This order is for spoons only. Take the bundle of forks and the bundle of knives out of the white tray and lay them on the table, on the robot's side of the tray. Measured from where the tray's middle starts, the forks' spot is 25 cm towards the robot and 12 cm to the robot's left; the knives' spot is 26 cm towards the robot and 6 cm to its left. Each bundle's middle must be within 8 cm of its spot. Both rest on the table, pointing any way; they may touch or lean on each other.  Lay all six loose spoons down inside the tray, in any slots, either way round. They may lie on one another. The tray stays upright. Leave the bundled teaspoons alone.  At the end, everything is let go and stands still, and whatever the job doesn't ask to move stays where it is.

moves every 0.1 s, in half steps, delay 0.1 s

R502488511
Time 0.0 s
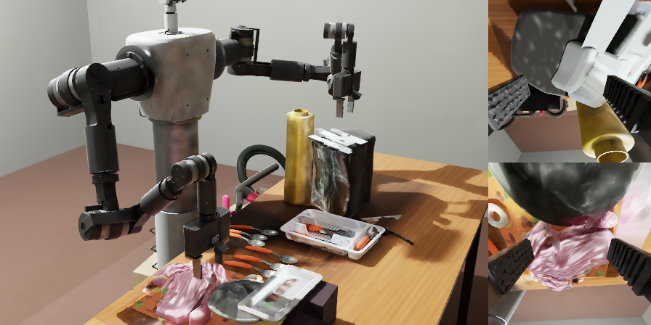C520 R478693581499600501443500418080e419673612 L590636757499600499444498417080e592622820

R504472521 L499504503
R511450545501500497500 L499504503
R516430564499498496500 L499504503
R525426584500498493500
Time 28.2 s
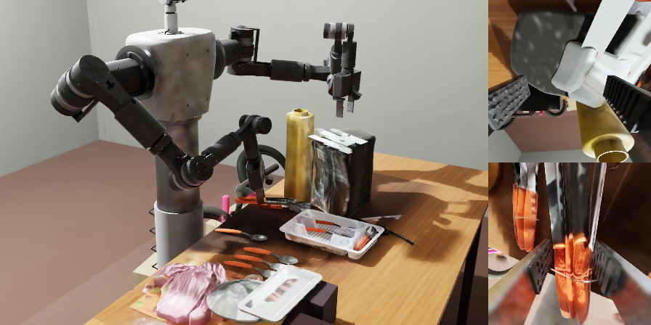C520 R516706721518598504493505400039e457655649 L590636757499600499444498417080e592622820

hold
R500516500
R500534500
R498554501
R497566499
R497552499
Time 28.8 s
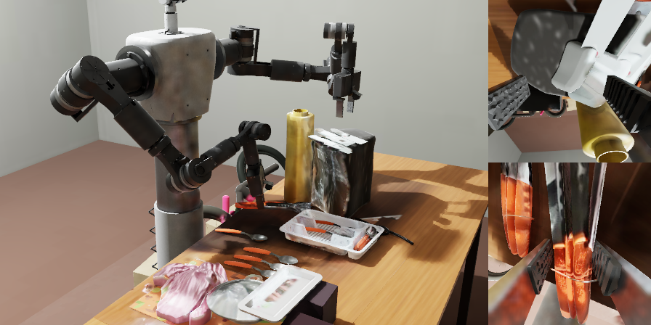C520 R516711722518598504493506400039e456657649 L590636757499600499444498417080e592622820

R497534499
R497518499498500501514
R497508499498498501514
R500502500499498498512
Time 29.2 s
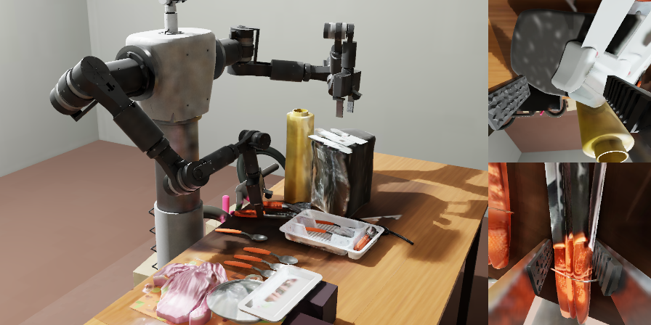C520 R516720722517598504493505400046e453659650 L590636757499600499444498417080e592622820

hold
hold
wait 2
R500488500
R499476498
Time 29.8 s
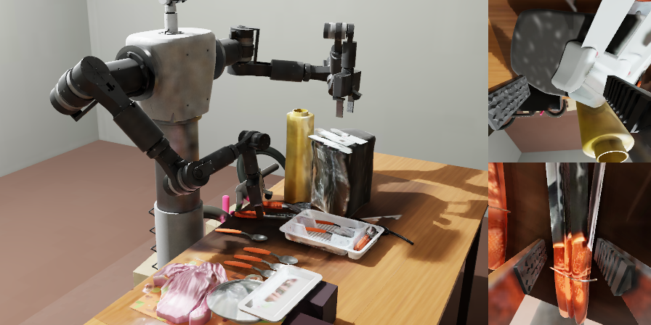C520 R515720722518598503494504400052e454659649 L590636757499600499444498417080e592622820

R497456499
R497442499
R486436476501508502500
R472438451499514503500
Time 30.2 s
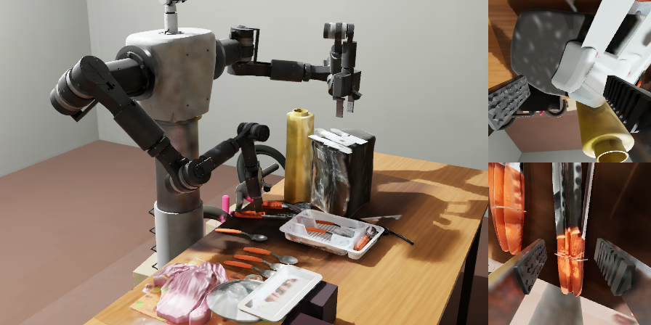C520 R514711721517598503493504400052e455657647 L590636757499600499444498417080e592622820

R461466420499520506489
R453492401497526507489
R449506392497530507491e448534436
R448510393498528508494e442534438
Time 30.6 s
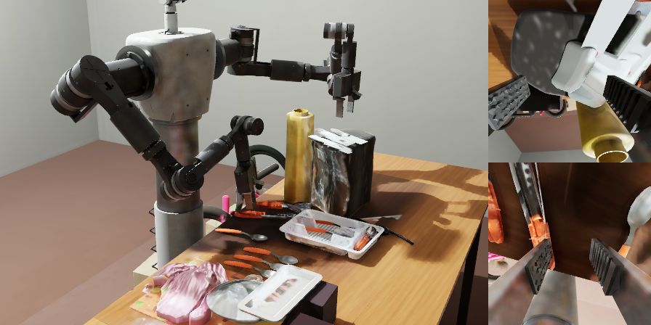C520 R505704705514599499476503403040e451659637 L590636757499600499444498417080e592622820

R451512405500524507500
R458510415499518506500
R470506441498510504500
R482504462498506501500
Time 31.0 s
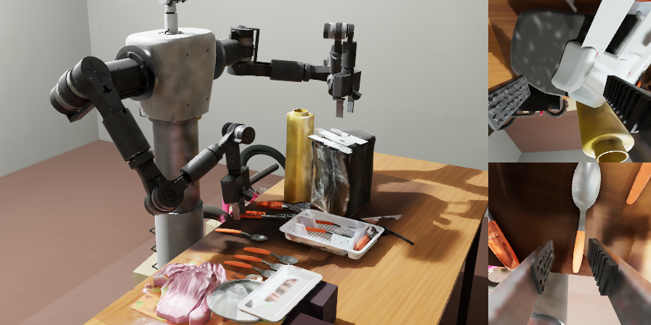C520 R496706687509600497462501407036e441664626 L590636757499600499444498417080e592622820

R492502484
R497502492
hold
hold
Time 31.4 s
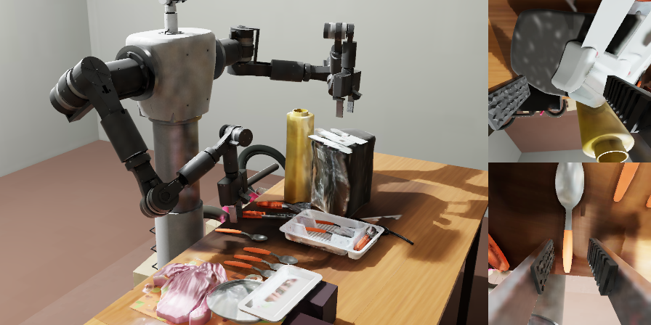C520 R495706684509600496460500408036e439664623 L590636757499600499444498417080e592622820

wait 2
R501514502500502500500
R501530504
R499552506501504502500
R499570506501506502500
R497556502
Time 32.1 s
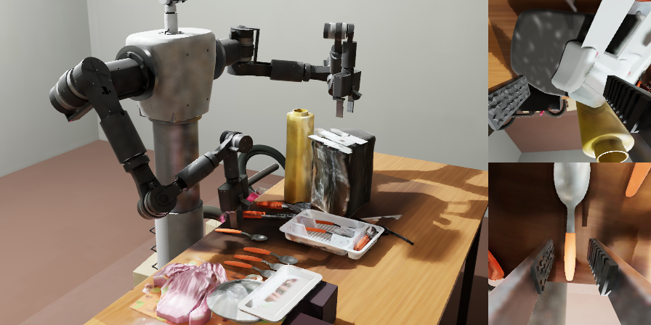C520 R495713684509600497458501409036e437666624 L590636757499600499444498417080e592622820

R496538501
R497520499498500501465
R497508499498500501465
R500502500500500500481
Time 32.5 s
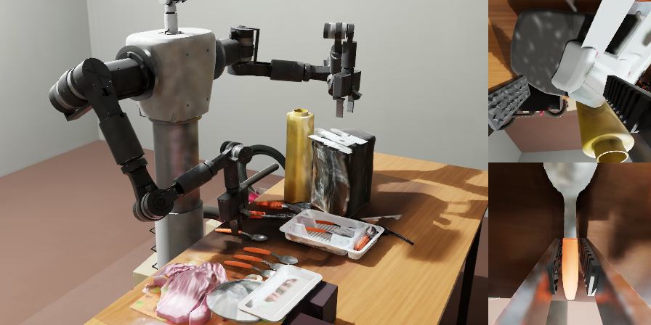C520 R495720684508600497457500410020e434668624 L590636757499600499444498417080e592622820

R500500500500500500486
R500500500500500500486
R501500502500500500486
R500488500
R498476501
R500454500
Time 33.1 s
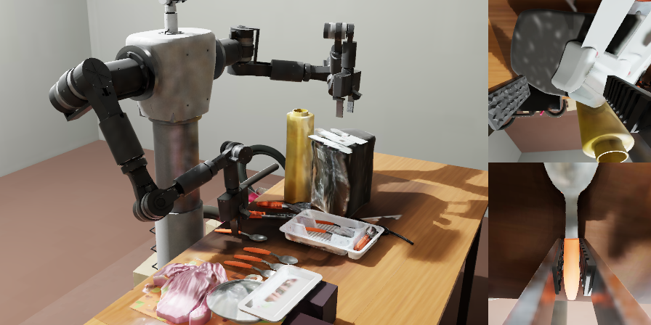C520 R495720684508600496457500410015e434668624 L590636757499600499444498417080e592622820

R503434501
R536430493502502499490
R568432486502504499490
R603458477502508496490
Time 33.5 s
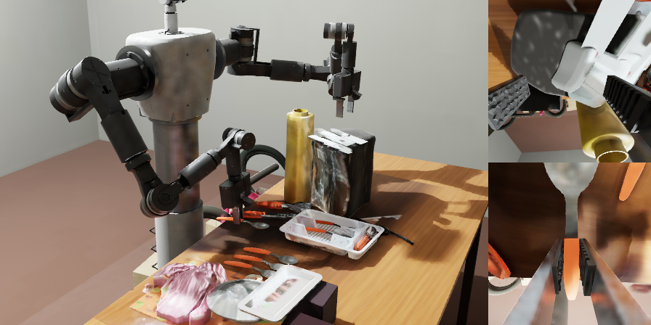C520 R498707683507600497456500410015e440664625 L590636757499600499444498417080e592622820

R621484472502510496490
R626498469502512499490
R627498470502512499490
R625498472503512498490e556458540
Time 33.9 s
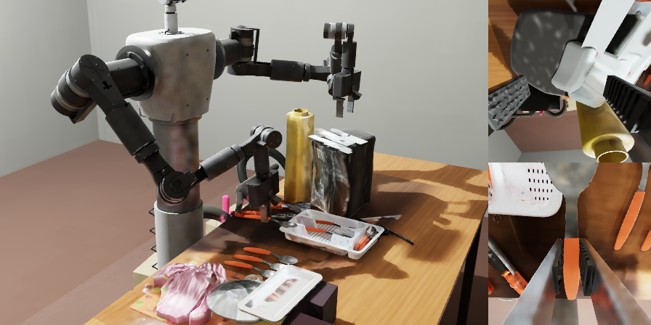C520 R519704678508600497451502413015e450657627 L590636757499600499444498417080e592622820

R625498472503512498490e559450545
R613500478503510501490
R604496479502506499490
R575496486
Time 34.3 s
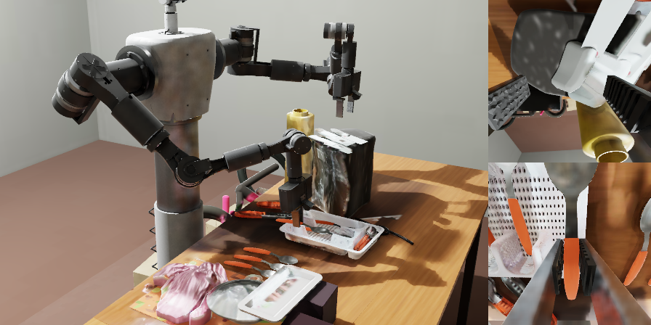C520 R547705671509600499443504418015e463646635 L590636757499600499444498417080e592622820

R548496492500502500490
R521496498
R506496501
hold
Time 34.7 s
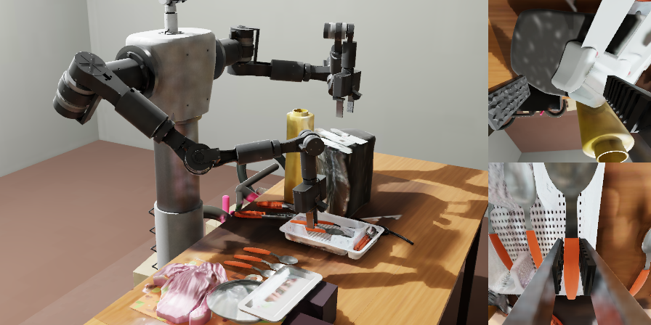C520 R555705669509600498442504418015e468639639 L590636757499600499444498417080e592622820

hold
R499512503
R499524506
R497540507
R497554507
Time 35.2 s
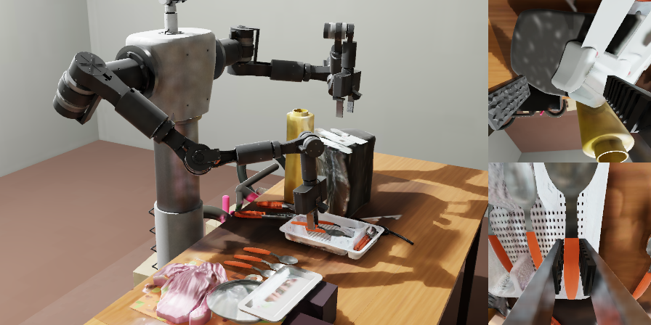C520 R556708669510599498442505419015e468639640 L590636757499600499444498417080e592622820

R496546505
R497530502
R498516501501500502514
R498506501501500502513
